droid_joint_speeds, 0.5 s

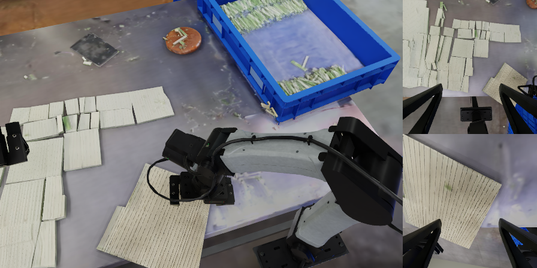R joints 45 85 49 -46 -7 59, 175 -51 56, 2 19 -98, -23 -95 -19, 98. L joints 12 77 97 -85 7 11, 271 289 306, 44 -3 -90, -2 -100 2, 98. Camera -109 31 813, 52 -17 -84, -31 -95 0

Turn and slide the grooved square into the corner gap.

[0.04, -0.02, -0.04, 0.03, 0.06, 0.24, 0.00, 0.00, 0.00, 0.00, 0.00, 0.00, 0.00, 0.00]
